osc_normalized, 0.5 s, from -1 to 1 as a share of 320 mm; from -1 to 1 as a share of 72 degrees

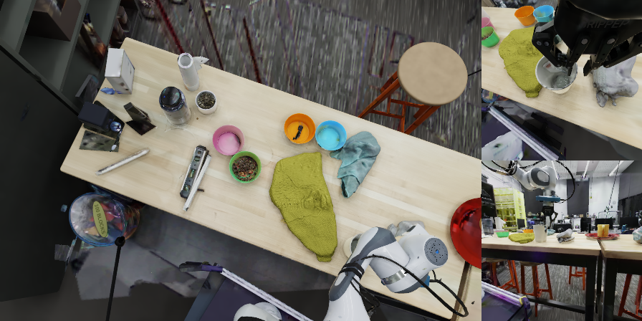R 403 -208 114, -2 8 -100, 38 -92 -8, 33. Camera 178 199 1472, 21 11 -97, 46 -89 0

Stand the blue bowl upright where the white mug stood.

[0.195, 0.211, 0.071, 0.045, -0.023, -0.333, 0.23]
